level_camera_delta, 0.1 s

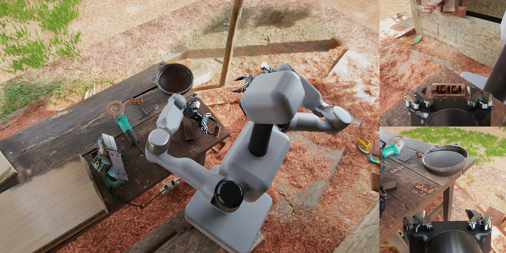R 278 1086 936, -77 61 19, 24 -1 97, 88. L 158 1199 701, 75 64 -17, -22 0 -98, 88. Camera 1228, 0 86 51, 100 -1 0

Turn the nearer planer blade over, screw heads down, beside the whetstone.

L502504498500500500500
